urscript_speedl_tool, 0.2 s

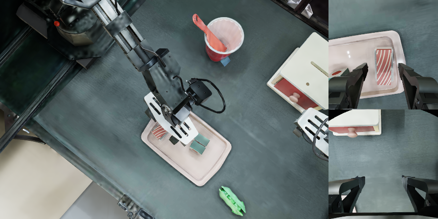R 346 722 69, 9 99 11, 73 0 -68, 64. L 7 821 115, -6 99 -8, -66 2 75, 55. Camera 865, 1 98 20, 100 -1 0

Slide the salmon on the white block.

speedl(in_tool([0.000, 0.000, 0.000, 0.00, 0.00, 0.00]), a=5) # right
rq_move(0) # right
speedl(in_tool([-0.001, 0.001, 0.003, 0.00, 0.00, 0.00]), a=5) # left
rq_move(182) # left
